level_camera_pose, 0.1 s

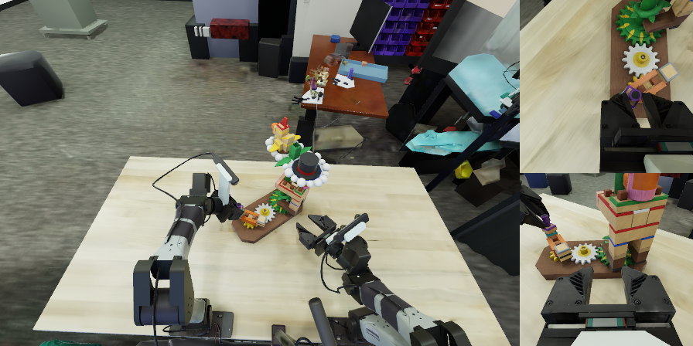R 182 734 370, -56 19 81, 82 0 57, 47. L -66 732 428, 57 71 41, 59 0 -81, 21. Camera 865, 2 78 63, 100 -2 0
R546683343444519581582500557047 L484683357557571541559500419021

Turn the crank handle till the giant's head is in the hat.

R546683342444519581582500557046 L484682357557571542559500419016
